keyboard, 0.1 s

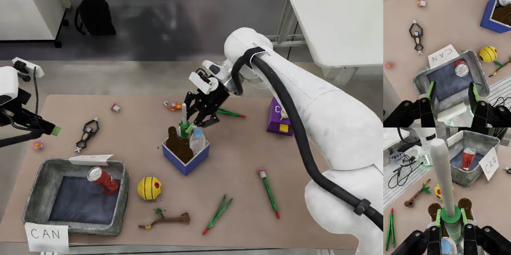R -16 735 447, -67 50 -55, -63 0 77, 30. L -364 603 362, 28 94 20, 86 -15 -49, 55. Camera 952, 0 86 51, 100 0 0

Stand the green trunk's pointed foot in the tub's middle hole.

R> x24 L> x1
